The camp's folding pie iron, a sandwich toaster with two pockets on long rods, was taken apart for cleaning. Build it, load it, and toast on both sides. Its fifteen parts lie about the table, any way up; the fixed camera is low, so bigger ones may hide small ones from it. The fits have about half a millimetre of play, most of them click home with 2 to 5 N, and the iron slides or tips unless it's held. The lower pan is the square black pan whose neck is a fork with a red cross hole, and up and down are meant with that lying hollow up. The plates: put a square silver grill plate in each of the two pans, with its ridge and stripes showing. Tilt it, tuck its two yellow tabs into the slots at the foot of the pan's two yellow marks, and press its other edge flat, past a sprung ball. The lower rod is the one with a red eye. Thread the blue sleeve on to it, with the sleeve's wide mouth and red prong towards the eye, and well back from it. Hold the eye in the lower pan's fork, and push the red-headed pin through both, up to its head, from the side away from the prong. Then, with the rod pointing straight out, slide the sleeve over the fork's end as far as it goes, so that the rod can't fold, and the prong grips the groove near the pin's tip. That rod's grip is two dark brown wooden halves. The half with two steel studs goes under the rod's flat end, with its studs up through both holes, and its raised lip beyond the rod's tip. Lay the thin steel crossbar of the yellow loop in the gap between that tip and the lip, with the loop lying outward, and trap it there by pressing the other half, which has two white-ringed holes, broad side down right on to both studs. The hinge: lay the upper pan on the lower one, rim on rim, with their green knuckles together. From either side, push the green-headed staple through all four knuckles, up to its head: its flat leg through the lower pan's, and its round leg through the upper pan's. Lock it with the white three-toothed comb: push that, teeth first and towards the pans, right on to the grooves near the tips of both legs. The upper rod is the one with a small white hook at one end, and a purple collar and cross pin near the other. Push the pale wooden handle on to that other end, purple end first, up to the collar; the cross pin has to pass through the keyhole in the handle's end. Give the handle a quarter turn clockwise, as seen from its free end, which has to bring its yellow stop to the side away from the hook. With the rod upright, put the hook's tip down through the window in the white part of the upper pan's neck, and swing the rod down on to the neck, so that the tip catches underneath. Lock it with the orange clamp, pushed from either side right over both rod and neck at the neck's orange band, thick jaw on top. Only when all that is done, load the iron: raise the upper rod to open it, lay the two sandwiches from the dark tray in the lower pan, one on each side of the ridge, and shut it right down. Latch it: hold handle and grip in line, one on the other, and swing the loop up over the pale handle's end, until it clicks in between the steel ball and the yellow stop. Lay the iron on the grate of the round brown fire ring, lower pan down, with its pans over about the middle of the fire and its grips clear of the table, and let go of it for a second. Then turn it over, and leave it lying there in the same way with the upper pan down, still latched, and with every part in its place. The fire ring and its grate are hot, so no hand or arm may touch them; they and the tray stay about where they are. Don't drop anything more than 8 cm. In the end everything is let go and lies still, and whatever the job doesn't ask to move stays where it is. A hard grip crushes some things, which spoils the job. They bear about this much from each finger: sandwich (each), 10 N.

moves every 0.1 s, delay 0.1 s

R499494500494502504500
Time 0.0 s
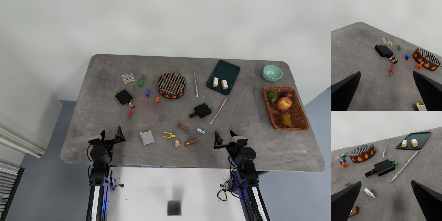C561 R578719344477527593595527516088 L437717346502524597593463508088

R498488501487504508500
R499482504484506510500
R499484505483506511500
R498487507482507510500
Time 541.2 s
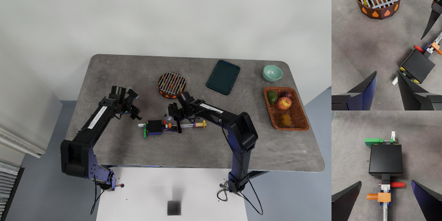C561 R502733358436577493491502600087 L465713370536584541575500433032

R492506501 L479500490497492502500
R498502504 L481499489497492502500
R500502503 L481499489498492502500
R500502503 L484500491498494501500
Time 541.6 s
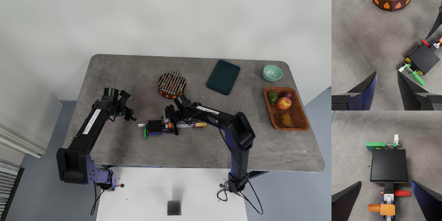C561 R501734357435576493491502600087 L459713367532585542580500440032

R500503503 L487500493498495501500
R500503503 L489500494498496501500
R500502503 L491500494498496501500
L491500494498496501500
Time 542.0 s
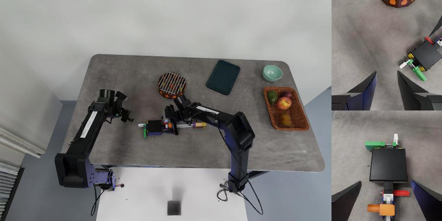C561 R501734357435576493492501600087 L455712366529586542583499444032

L491500494499496501500
L490500494499496501500
L493501496499497501500
L496501498
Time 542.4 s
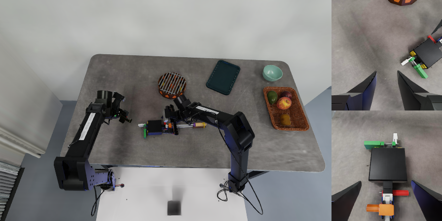C561 R501734358436576494492501600087 L452712364527586543585500447032

L498501498
L498500498
L498501498
L498501498
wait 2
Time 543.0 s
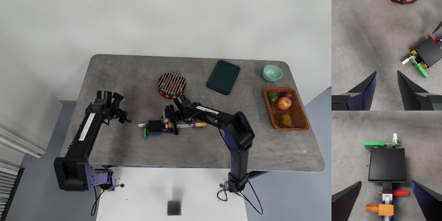C561 R501734358436576494492501600087 L452712364526587542585500447032

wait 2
R499502501
R498504502499501500500
R495507502
R492508500
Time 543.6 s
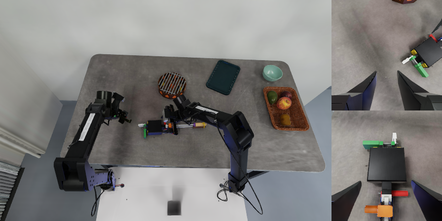C561 R500736358436576494492501600087 L451712363526587542585500448032

R491508499
R492507498
R494506499
R495504499
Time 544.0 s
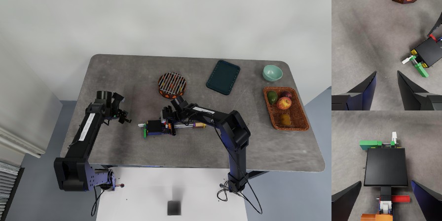C561 R498739359436576494493502600087 L451712363526587542585500448032

R495504499
R494505499
R495505499
R497502498500500500460
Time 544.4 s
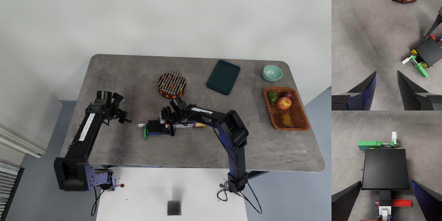C561 R496740359436576494493502600087 L451712363526587542585500448032

R499500499500500500460
R499500499500500500460
R499500499500500500460
R499500499500500500460
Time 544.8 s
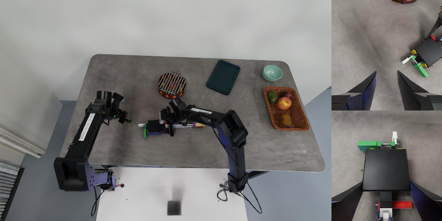C561 R496741358436576494493502600076 L451713363526587542585500448032

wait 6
R500496499
R500492499
R501485499
R500479499
R499474500
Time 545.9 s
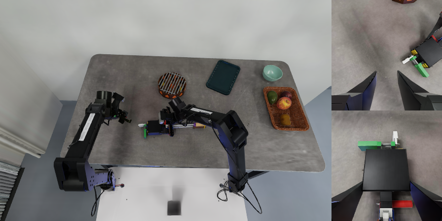C561 R496740358438578494493503600076 L451713363526587542585500448032

R496468501501499504490
R493460505502500506490
R491455509502500507490
R491455521502504507490
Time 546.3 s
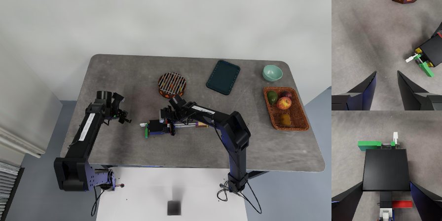C561 R498735357441580494495504600076 L451713363526587542585500448032

R493458530502507506490
R496466537502511505490
R498474541502513504490
R500478542502513504490
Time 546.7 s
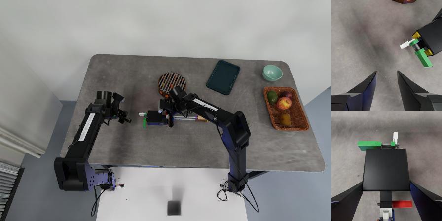C561 R497725367440580501505502600076 L451713363526587542585500448032

R501478542502513505490
R500476542503513506490
R500476542503513506490
R498478530503508506490
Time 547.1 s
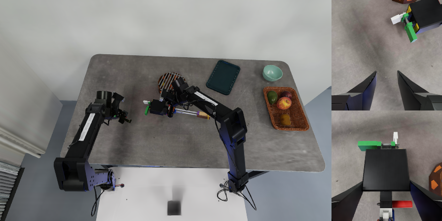C561 R500724382442581512524502597076 L451713363526587542585500448032

R501478531504508506490
R503477534504510506490
R505475543505513506490
R502477532505509506490
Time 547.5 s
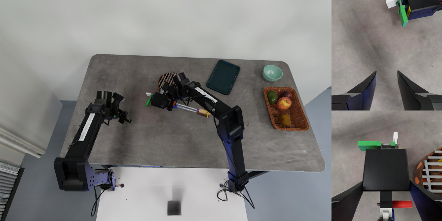C561 R502722392445581520536502593076 L451713363526587542585500448032

R505477532505509506490
R508476536505511506490
R507474541506513506490
R512473543506514506490
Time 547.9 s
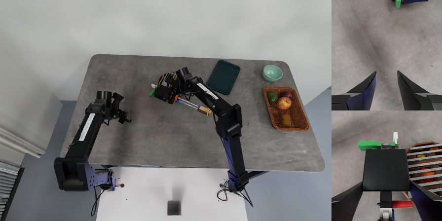C561 R507721403448580528550502587076 L451713363526587542585500448032

R515474543506515507490
R515476540506514507490
R514479537507513506490
R510480532507510506490
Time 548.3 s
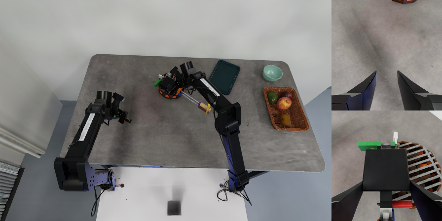C561 R514720416453579539565502576076 L451713363526587542585500448032

R506480527507508506490
R504479525508506506490
R501477520508504505490
R499479517508502505490
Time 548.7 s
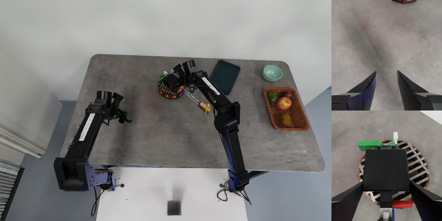C561 R519722422457579544573502568076 L451713363526587542585500448032

R497482514508501505490
R497484514508501505490
R498486514508501505490
R498485514508501505490
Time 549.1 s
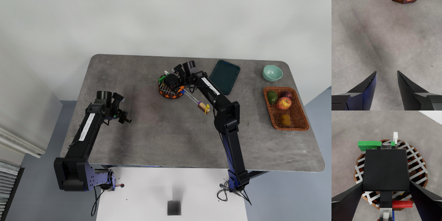C561 R519724422458579544574502567076 L451713363526587542585500448032

R498484515508501505490
R498481515508501505490
R497479514508500505490
R497479512508500504490
